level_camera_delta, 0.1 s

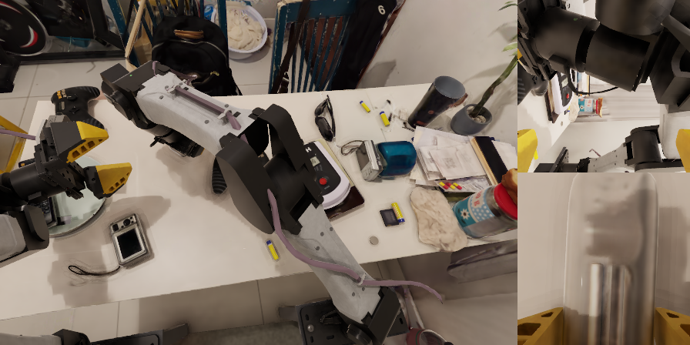R -128 528 360, 17 91 37, 87 4 -50, 54. L -213 390 228, 87 0 49, -1 -100 2, 93. Camera 578, 7 88 46, 100 -8 0

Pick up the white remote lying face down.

R500461498508501519493 L500500500500500500501
